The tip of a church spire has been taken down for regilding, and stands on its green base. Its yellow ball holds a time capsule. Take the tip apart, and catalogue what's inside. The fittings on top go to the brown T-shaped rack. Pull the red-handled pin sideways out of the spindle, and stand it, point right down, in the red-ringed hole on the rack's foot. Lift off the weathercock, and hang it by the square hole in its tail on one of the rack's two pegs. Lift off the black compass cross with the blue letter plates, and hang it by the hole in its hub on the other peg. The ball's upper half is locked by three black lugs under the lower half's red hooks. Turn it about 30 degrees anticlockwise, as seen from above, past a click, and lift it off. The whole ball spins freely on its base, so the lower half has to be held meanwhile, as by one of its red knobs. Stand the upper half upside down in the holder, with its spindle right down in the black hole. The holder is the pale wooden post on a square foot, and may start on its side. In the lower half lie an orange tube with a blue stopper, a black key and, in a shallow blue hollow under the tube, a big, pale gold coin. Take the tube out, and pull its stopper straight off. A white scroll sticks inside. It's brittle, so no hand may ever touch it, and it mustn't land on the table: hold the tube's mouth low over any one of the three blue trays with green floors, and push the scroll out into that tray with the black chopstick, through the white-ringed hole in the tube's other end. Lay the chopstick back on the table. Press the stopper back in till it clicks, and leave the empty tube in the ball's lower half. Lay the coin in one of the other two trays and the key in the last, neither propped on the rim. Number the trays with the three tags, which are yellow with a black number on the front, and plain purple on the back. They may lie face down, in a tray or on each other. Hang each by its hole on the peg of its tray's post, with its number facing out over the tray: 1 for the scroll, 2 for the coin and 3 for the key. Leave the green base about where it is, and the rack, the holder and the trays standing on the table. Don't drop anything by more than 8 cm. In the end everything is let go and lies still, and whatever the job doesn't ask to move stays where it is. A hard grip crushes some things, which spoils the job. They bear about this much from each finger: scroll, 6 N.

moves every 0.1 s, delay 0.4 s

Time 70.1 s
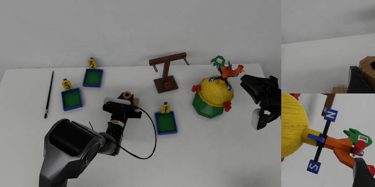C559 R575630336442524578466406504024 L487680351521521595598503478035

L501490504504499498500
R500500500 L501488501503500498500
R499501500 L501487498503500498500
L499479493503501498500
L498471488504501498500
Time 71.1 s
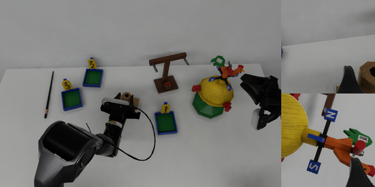C559 R575630336442524578466406504029 L485675349520520596598503479044

L503492495
L503496496
L502499497
L501499497
L501499497
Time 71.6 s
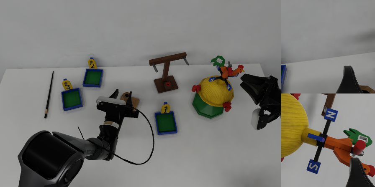C559 R575630336442524578466406504029 L485664345522513597598501478044

L501500498
L501501498
hold
hold
hold
hold
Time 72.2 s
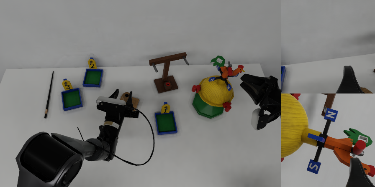C559 R575630336442524578466406504029 L485663345522512597597500478044

R498501504
R496501507
R492502513
R489502518
R487501522
R487500523
R490499519
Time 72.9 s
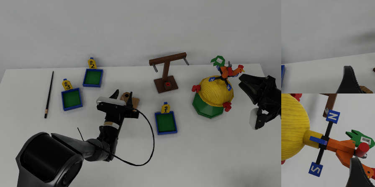C559 R574632337442525578466406505029 L485663344522513597597500477044

R493498514
R496496509
R499495505
R500494503
R500494503
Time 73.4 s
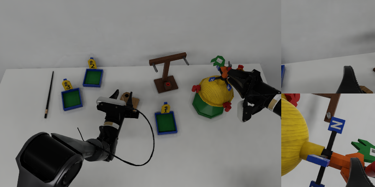C559 R568635344442526577466406506029 L485663344522513597597500477044

R500494502
R500494502
R500495502
R500496501
R500498500
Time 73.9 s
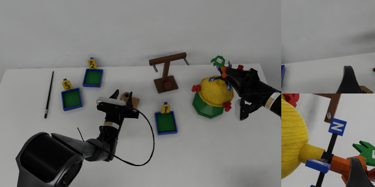C559 R567635345442526578466406506029 L485663344522513597597500477044

hold
hold
R500499500500500501471
R500499500500500501471
R499500500500500501486
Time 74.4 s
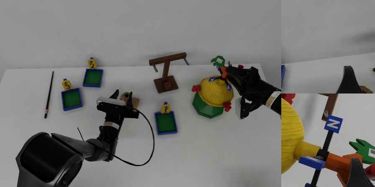C559 R567634346442525578466406505029 L485663344522513597597500477044

R499500500500500501488
R499499500500500501488
R500500500500500500488
R501499500500497500490
R502499500500494500490
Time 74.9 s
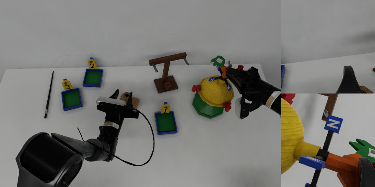C559 R567634346442525578466406505013 L485663344522513597597500477044

R502499497500489500490
R503500493500485499490
R502500486500487499490
R501500480500490500490
R500500477500494500490
R500501475500497500490
R500501478
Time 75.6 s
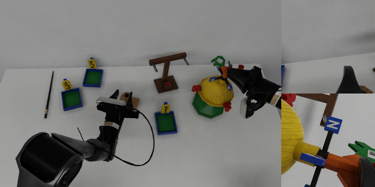C559 R568634345434524571466406501013 L485663344522513597597500477044

R499500482
R499500488
R499502492
R499503494
R499503494
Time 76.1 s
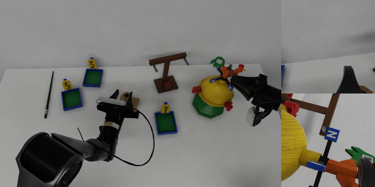C559 R569633338430523568468405499013 L485663344522513597597500477044

R499503494
R499503495
R499503496
R500502498
hold
hold
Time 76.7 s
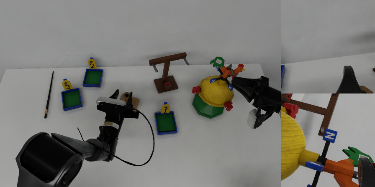C559 R569633337430523568467405499013 L485663344522513597597500477044

hold
R497495500503504498490
R495490501506508496490
R494483500510516492490
R495477501513523490490
R492485503509523488490
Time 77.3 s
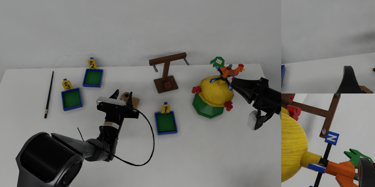C559 R569633336430524567466406498012 L485663344522513597597500477044

R490495506504522486490
R477516502493515483490
R466533496484508481490
R458542483478501481490
R455544474476495481490
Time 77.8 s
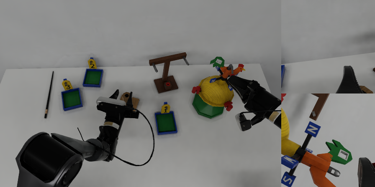C559 R564626334448521583453412492012 L485663344522513597597500477044

R461538477475498491490
R465531483475501499490
R473519503477512514490
R480510520479520522490
R483506530481526528490
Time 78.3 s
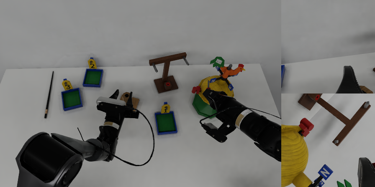C559 R548639328461549578431428510012 L485663344522513597597500477044

R485505534481528531490
R487507536481530531490
R487508537482530532490
R487509537482530532490
R488511537482530532490
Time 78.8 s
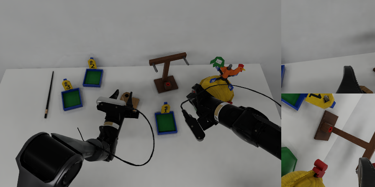C559 R538646331463563568452424544012 L485663344522513597597500477044

R488512537483530532490
R489513537483531532490
R490514537484531532490
R491515538484531532490
R492518538485530532490
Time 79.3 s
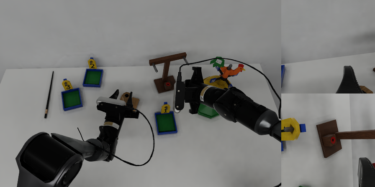C559 R533651345465566566507431572012 L485663344522513597597500477044

R493519537485530532490
R494521535486529530490
R494521533486528529490
R495520526490522523490
R496520520493517517490
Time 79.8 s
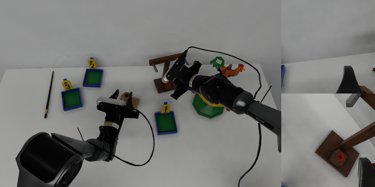C559 R529659360467568565562464570012 L485663344522513597597500477044

R497518512496510510490
R498517508499505505490
R498512505
R498509504
R499507502
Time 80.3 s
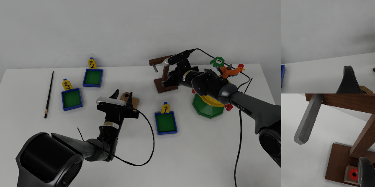C559 R527668369467570564587496549012 L485663344522513597597500477044

R499505501
R499504501
R499504501
R499504501
R499503501
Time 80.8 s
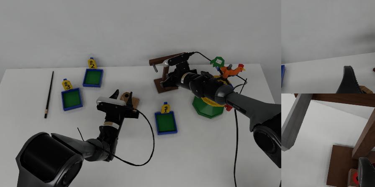C559 R527673371467569565590501544012 L485663344522513597597500477044

R499502500
R499501501
hold
hold
hold
R500498500
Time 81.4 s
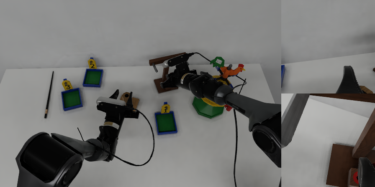C559 R527674371468569565590500544012 L485663344522513597597500477044

R500498500
R499499500
hold
R499501500
R499502499500499501490
R499504499
R500506499
R501508499
R502510499
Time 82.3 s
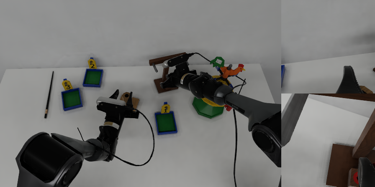C559 R527674371467569565590500545012 L485663344522513597597500477044

R502512499
R502513498
R503514498
R503514499
R503515498
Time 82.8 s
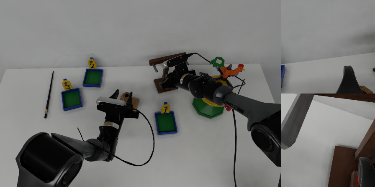C559 R526675371466568565589501546012 L485663344522513597597500477044

R503516497497501499490
R503518496496501499490
R500500500500500500490
hold
R501503499
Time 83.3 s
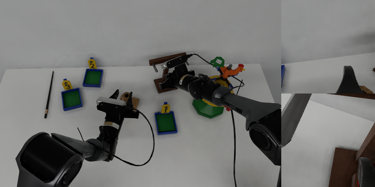C559 R525676372465566566589501546012 L485663344522513597597500477044

R501502499
R501499499
R501496499
R502491497498501499490
R503486495496501499490
R503486494496501499490
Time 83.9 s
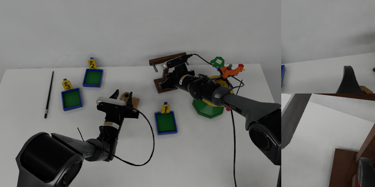C559 R525676372465566567589501546012 L485663344522513597597500477044

R503488494497500498490
R502496496
R501503497
R500504498
R501505498
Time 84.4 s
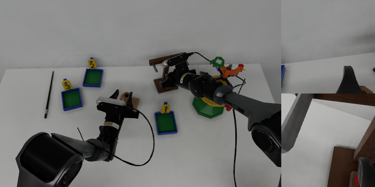C559 R526674371467568565589501545012 L485663344522513597597500477044

R501505498
R501505498
R501505498
R501505498
R501505498
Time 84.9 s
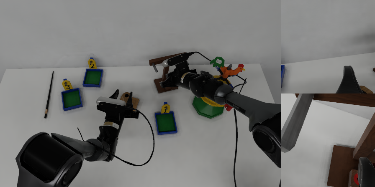C559 R527673371467569565589501545012 L485663344522513597597500477044

R501505498
R501504498
R500503498
hold
hold
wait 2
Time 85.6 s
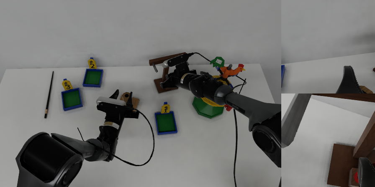C559 R527674371467569564589501545012 L485663344522513597597500477044

R500501500
hold
R501502500
R501503500
R501503500
R501504501
R500504501
R501504501
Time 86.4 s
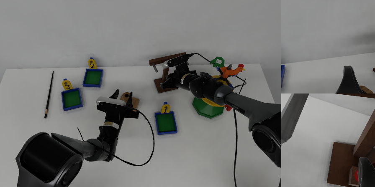C559 R527675370467570564589501545012 L485663344522513597597500477044

R501505501
R501505501
R501507501
R501508500
R501510500
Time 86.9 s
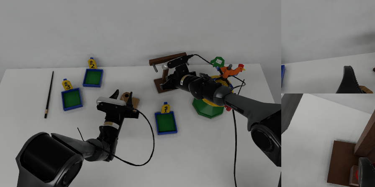C559 R527676370467570564589501545012 L485663344522513597597500477044

R501511500
R501508500
R501506500
R501505500
R501504500
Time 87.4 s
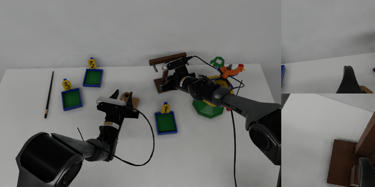C559 R527679371467569564589501545012 L485663344522513597597500477044

R501503500
hold
hold
hold
R501501500499501500539
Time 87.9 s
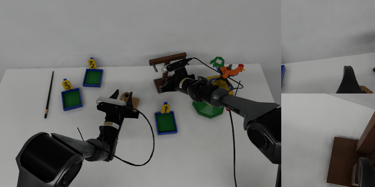C559 R527681371467569564589501545012 L485663344522513597597500477044

R501501500499501500539
R501501500500500500528
R501500500500500499508
hold
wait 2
R501496497
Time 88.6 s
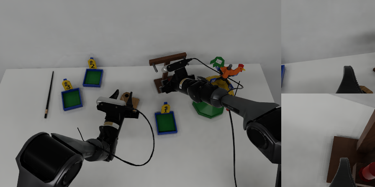C559 R527681371467569564590501544049 L485663344522513597597500477044

R502492493
R502481487
R501469482
R498450484501502500500
R495437486501504500500
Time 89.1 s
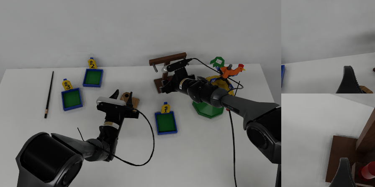C559 R527682370468570564590501545049 L485663344522513597597500477044

R498426490503509499500
R503416494506512498500
R511413496509517499500
R518413495511519500500
R524414493512522503500
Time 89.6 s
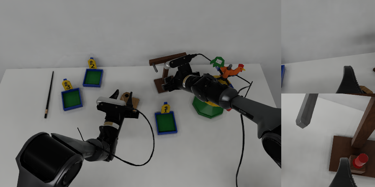C559 R528667365471571565591500541049 L485663344522513597597500477044

R528415492513523504500
R532416489515523506500
R535417486516523507500
R537422483516523509500
R538426480517524510500
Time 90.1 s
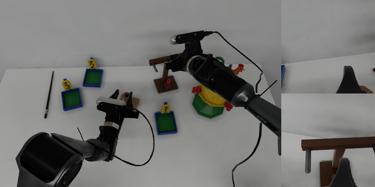C559 R533633364488562578598496518049 L485663344522513597597500477044

R533454480513521506500
R528481482509518502500
R519521485502513494500
R512552486496510488500
R510566485494507484500
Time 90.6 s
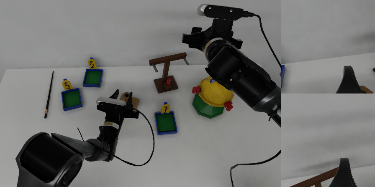C559 R546603359509545589599506487049 L485663344522513597597500477044

R510567483495506483500
R509552486497504486500
R508536488499502489500
R505516494500501494500
R503505497501501497500
